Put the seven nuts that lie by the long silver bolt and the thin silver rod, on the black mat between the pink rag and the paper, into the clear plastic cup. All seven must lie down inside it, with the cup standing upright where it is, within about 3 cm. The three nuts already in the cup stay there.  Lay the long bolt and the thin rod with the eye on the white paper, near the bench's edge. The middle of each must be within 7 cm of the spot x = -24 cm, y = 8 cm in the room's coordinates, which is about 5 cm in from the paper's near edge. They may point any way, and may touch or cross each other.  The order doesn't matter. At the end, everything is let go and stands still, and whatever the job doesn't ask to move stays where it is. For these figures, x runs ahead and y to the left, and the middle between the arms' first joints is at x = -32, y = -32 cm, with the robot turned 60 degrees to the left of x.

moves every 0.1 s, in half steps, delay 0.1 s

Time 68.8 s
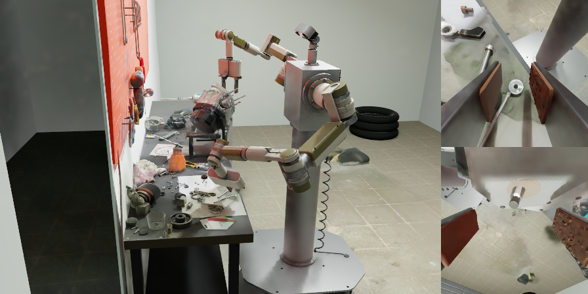C521 R513633832502600502427500568084 L515712679531572563590500456030

L498474500
L498486500
hold
hold
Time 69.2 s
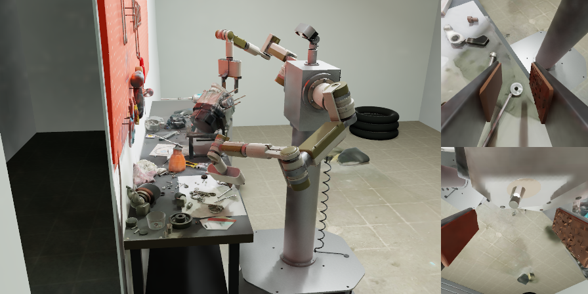C521 R513633832502600502427500568084 L515709679531572563590500456030

hold
L500490500
L500470500
L500468500
L500484500
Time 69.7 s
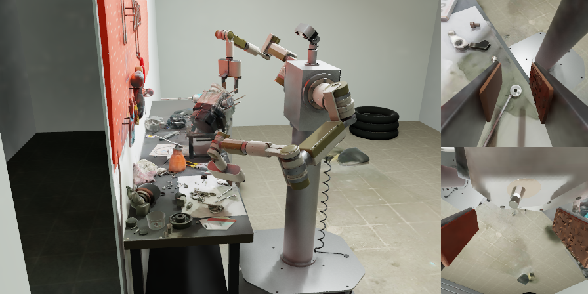C521 R513633832502600502427500568084 L515704680531572563590500456030

L500496500
hold
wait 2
L496502502498498500500
L483504504496496498500
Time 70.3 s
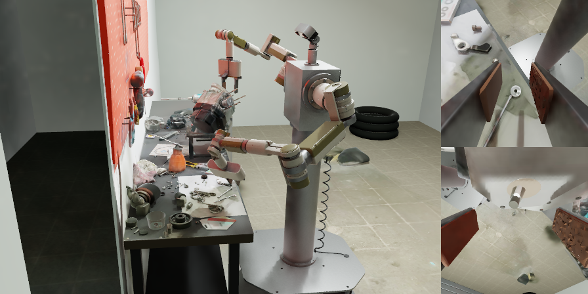C521 R513633832502600502427500568084 L515704679531572562590500456030

L471508511494492497500
L456512518490486499500
L443514522486484499500
L433514527484480496500
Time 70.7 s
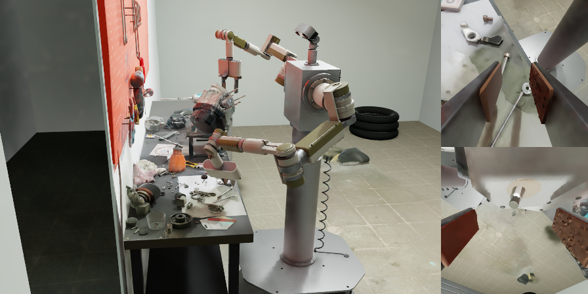C521 R513633832502600502427500568084 L508706682527575560593495464030

L426512535484476496500
L419510542482474498500
L413508548482470498500
L410504555484468500500
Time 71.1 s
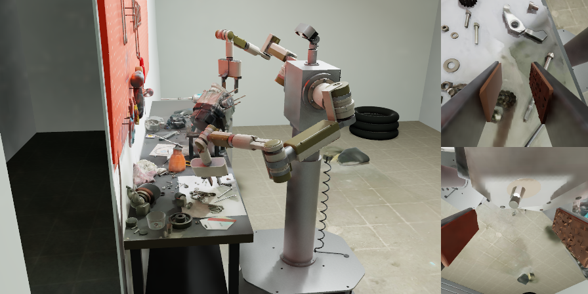C521 R513633832502600502427500568084 L491709689518582554598489485030

L408502557484466500500
L411496561486464501500
L415488568488464503500
L417484566488462503500
